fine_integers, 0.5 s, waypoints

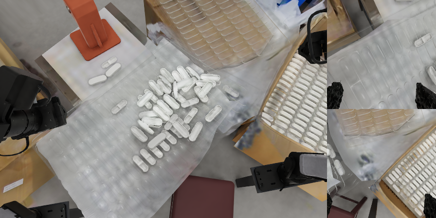R 275 -438 310, 45 2 -89, 3 -100 -1, 94. L 235 248 243, 35 -8 -93, 10 -99 12, 74. Camera -1 0 830, 33 -6 -94, -17 -99 0
27505,-43831,30955,-30396,-477,-7245,9400,23504,24811,24317,29842,1899,5372,7436

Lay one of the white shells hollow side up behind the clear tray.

27505,-43830,30956,-30396,-477,-7246,9400,20919,9763,18357,29086,5600,4099,6051
